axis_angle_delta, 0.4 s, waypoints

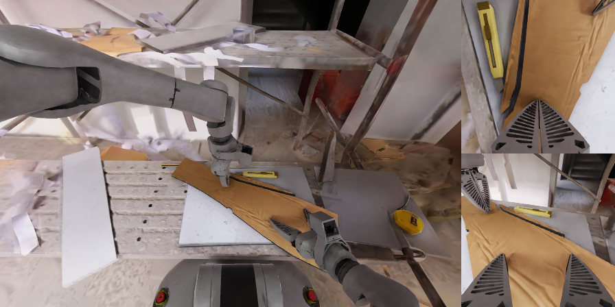R 348 -182 25, 79 21 -57, 26 -97 0, 119. L 476 34 36, 1 -4 -100, -98 19 -1, 0. Base. Camera 50 23 630, 71 -1 -71, -1 -100 0

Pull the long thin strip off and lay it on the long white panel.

right position: 0.0 0.0 0.0; rotation: -0.12 0.09 -0.99 0.4; gripper: 11.9
left position: 0.3 -4.7 1.4; rotation: 0.07 0.92 0.38 0.1
base: 0.0 0.0 0.0
